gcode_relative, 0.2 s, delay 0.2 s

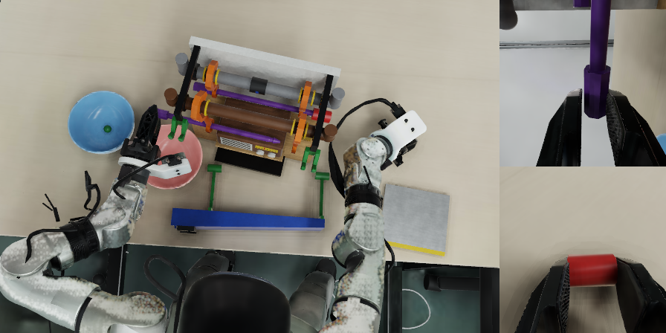R 436 -287 12, 54 -64 -55, -77 -64 0, 31. L 359 203 153, 99 -12 -3, -3 1 -100, 17. Camera 77 -5 940, 26 3 -97, 13 -99 0

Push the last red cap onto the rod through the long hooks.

T1 G91 G1 X0.0 Y0.0 Z0.0 A0.0 B0.0 C0.0 S18.9
T2 G91 G1 X-0.5 Y0.5 Z-1.9 A0.0 B0.0 C0.0 S1.1
